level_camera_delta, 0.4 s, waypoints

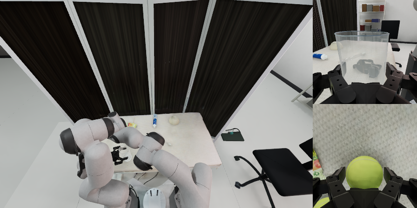R -346 1065 616, 0 100 0, -44 0 -90, 72. L -232 953 391, 94 12 32, 32 0 -95, 71. Camera 1097, 1 71 71, 100 -1 0

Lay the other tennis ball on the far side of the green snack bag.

R499499500500500500448 L500500500500500500460
